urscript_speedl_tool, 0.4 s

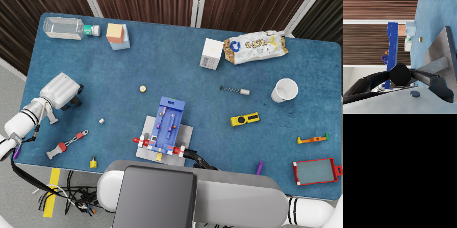R 62 1002 90, -58 0 81, 0 100 1, 28, tips -10 76 129, -9 127 135, -15 88 81, -33 87 76, -52 92 73. L -334 1038 279, 1 100 -2, 54 1 84, 50, tips -7 63 139, -6 133 146, 6 89 89, 23 90 84, 42 97 82. Camera 1105, 0 98 21, 100 0 0

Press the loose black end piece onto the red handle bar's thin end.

speedl(in_tool([0.000, 0.000, 0.000, 0.00, 0.00, 0.00]), a=5) # right
rq_move(255) # right
set_thumb([0.000, 0.000, 0.000]) # right
set_index([0.000, 0.000, 0.000]) # right
set_middle([0.000, 0.000, 0.000]) # right
set_ring([0.000, 0.000, 0.000]) # right
set_little([0.000, 0.000, 0.000]) # right
speedl(in_tool([0.006, 0.000, 0.030, 0.00, 0.02, 0.01]), a=5) # left
rq_move(133) # left
set_thumb([0.000, 0.000, 0.000]) # left
set_index([0.000, 0.000, 0.000]) # left
set_middle([0.000, 0.000, 0.000]) # left
set_ring([0.000, 0.000, 0.000]) # left
set_little([0.000, 0.000, 0.000]) # left
